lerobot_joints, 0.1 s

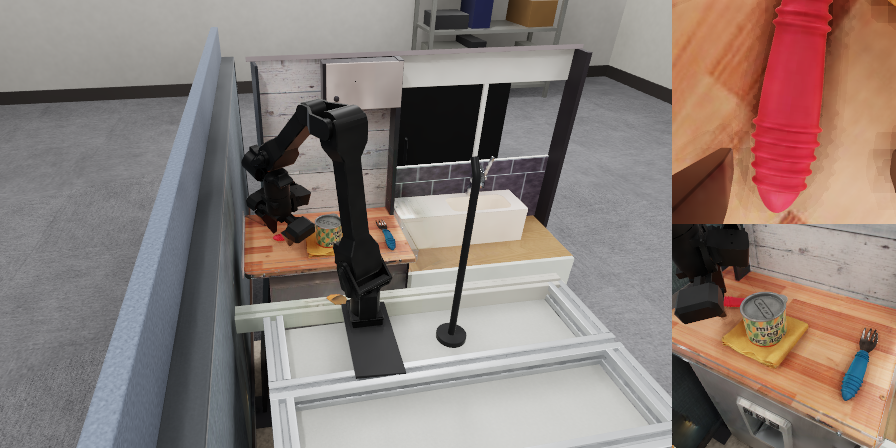R joints 29 102 57 -35 8 83, 302 142 23, 23 -4 -97, -79 -59 -16, 56. Camera -715 174 677, 84 -14 -52, -16 -99 0
{"j1.pos": 29.3, "j2.pos": 101.8, "j3.pos": 57.1, "j4.pos": -35.0, "j5.pos": 8.3, "j6.pos": 82.7, "grip.pos": 65}

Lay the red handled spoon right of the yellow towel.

{"j1.pos": 29.3, "j2.pos": 102.0, "j3.pos": 56.7, "j4.pos": -34.4, "j5.pos": 8.2, "j6.pos": 82.2, "grip.pos": 19}
